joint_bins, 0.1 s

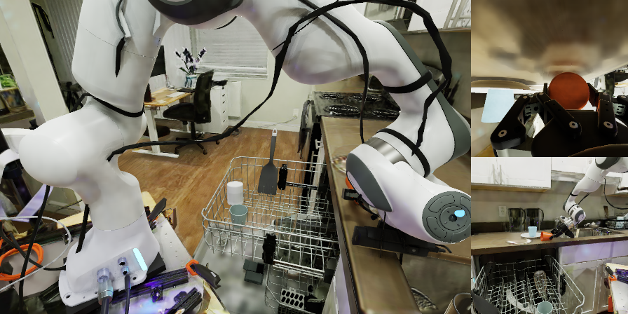R joints -45 29 1 -114 75 118 -137, 564 -287 25, 66 53 -53, -63 78 0, 65. Camera -24 -490 410, 52 72 -46, 81 -59 0

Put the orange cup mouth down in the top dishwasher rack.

128 128 128 128 128 128 128 72
